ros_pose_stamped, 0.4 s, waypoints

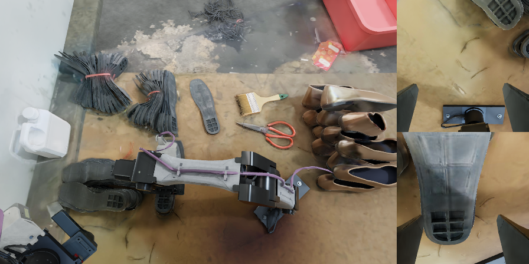R 276 52 71, 0 -10 -100, -67 -73 7, 76. L 276 274 297, 45 0 -89, 2 -100 0, 87. Camera 167 13 821, 25 -21 -95, -64 -77 0
right_pose: {position: {x: 0.2756, y: 0.0521, z: 0.0713}, orientation: {x: 0.931, y: -0.362, z: 0.017, w: 0.045}}
right_gripper: {position: 0.0757}
left_pose: {position: {x: 0.2757, y: 0.2744, z: 0.2975}, orientation: {x: -0.973, y: -0.008, z: -0.230, w: 0.000}}
left_gripper: {position: 0.0870}

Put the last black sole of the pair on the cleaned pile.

right_pose: {position: {x: 0.3426, y: -0.1006, z: 0.0912}, orientation: {x: 0.955, y: -0.288, z: 0.063, w: 0.024}}
right_gripper: {position: 0.0761}
left_pose: {position: {x: 0.2758, y: 0.2743, z: 0.2976}, orientation: {x: -0.973, y: -0.007, z: -0.231, w: 0.000}}
